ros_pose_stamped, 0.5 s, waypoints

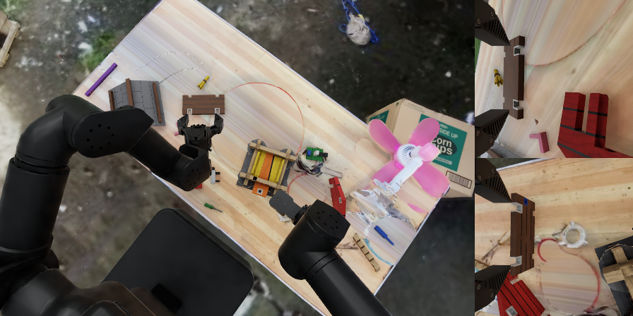R 426 -232 113, -1 -27 -96, 100 -4 0, 91. L 512 279 49, 55 45 -70, -64 77 -1, 91. Camera 342 -12 985, 14 11 -98, 62 -78 0
right_pose: {position: {x: 0.4264, y: -0.2321, z: 0.1134}, orientation: {x: 0.714, y: 0.687, z: -0.098, w: 0.092}}
right_gripper: {position: 0.0907}
left_pose: {position: {x: 0.5121, y: 0.2793, z: 0.0493}, orientation: {x: -0.315, y: 0.867, z: 0.128, w: 0.364}}
left_gripper: {position: 0.0907}

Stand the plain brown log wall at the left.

right_pose: {position: {x: 0.4264, y: -0.2320, z: 0.1133}, orientation: {x: 0.713, y: 0.688, z: -0.098, w: 0.092}}
right_gripper: {position: 0.0910}
left_pose: {position: {x: 0.5421, y: 0.3037, z: 0.0093}, orientation: {x: -0.314, y: 0.868, z: 0.128, w: 0.363}}
left_gripper: {position: 0.0911}
